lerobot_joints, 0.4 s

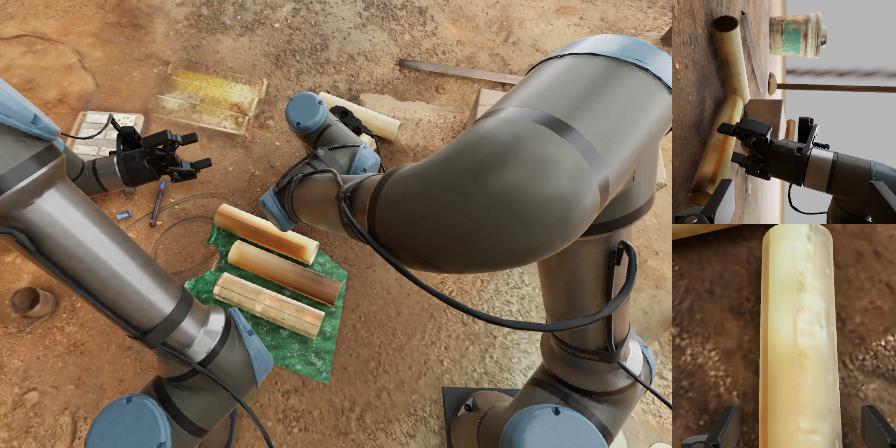R joints -45 -127 -102 -39 73 83, 592 14 35, 25 -20 -95, -63 -78 0, 81. L joints -44 -129 -100 -129 27 88, 549 311 172, 34 -94 0, 0 0 100, 87. Camera 72 -4 825, 42 2 -91, 2 -100 -2
{"right_j1.pos": -44.9, "right_j2.pos": -126.7, "right_j3.pos": -101.9, "right_j4.pos": -38.6, "right_j5.pos": 72.8, "right_j6.pos": 83.0, "right_grip.pos": 92, "left_j1.pos": -43.8, "left_j2.pos": -128.8, "left_j3.pos": -100.3, "left_j4.pos": -128.6, "left_j5.pos": 27.5, "left_j6.pos": 87.9, "left_grip.pos": 100}

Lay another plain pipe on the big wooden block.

{"right_j1.pos": -45.3, "right_j2.pos": -128.2, "right_j3.pos": -101.8, "right_j4.pos": -37.2, "right_j5.pos": 72.8, "right_j6.pos": 82.9, "right_grip.pos": 47, "left_j1.pos": -43.8, "left_j2.pos": -128.8, "left_j3.pos": -100.3, "left_j4.pos": -128.6, "left_j5.pos": 27.5, "left_j6.pos": 87.9, "left_grip.pos": 100}
